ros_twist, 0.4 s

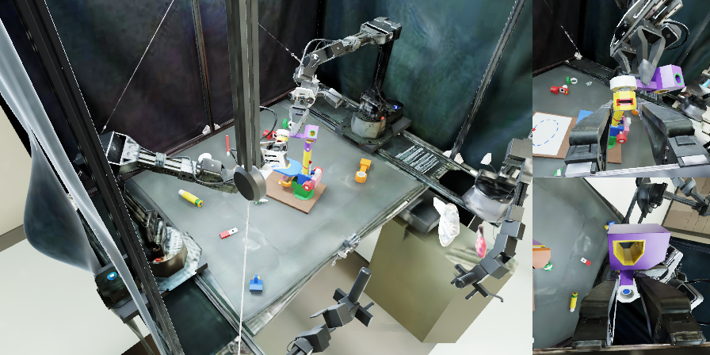R -73 27 325, -45 65 -61, -40 46 79, 18. L -67 78 307, 29 -95 -9, -89 -31 34, 29. Camera -682 661 1017, 54 -46 -71, -66 -75 0

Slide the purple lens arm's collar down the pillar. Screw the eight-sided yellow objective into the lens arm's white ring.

right_twist: {linear: {x: -0.019, y: 0.008, z: 0.004}, angular: {x: -0.15, y: 0.25, z: -0.22}}
right_gripper: {position: 0.000}
left_twist: {linear: {x: 0.000, y: 0.001, z: 0.000}, angular: {x: 0.00, y: 0.00, z: 0.00}}
left_gripper: {position: 0.000}
